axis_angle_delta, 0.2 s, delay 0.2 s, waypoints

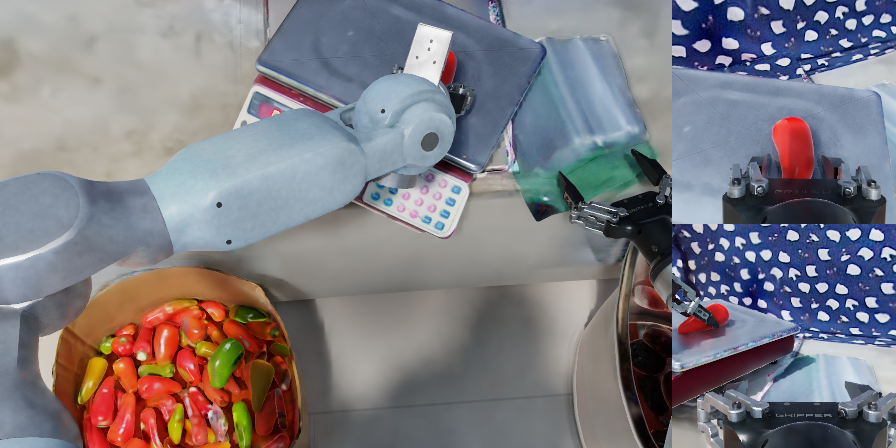R 539 -347 558, 93 24 -29, 24 -97 -1, 104. L 664 -152 575, 63 -28 -72, -41 -91 0, 61. Camera 127 23 1381, 39 -3 -92, -8 -100 0

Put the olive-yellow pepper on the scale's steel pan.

left position: -1.6 1.1 4.0; rotation: -0.90 -0.38 0.22 0.2; gripper: 6.2
